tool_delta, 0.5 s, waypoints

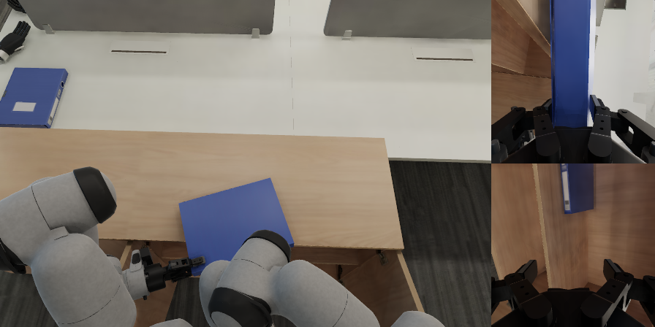R 19 1277 128, 9 53 84, 5 -85 53, 85. L -141 1054 207, 94 14 31, 11 -99 11, 40. Camera 1504, 0 89 46, 100 0 0

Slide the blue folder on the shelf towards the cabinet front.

R500500500 L613658459499494438460
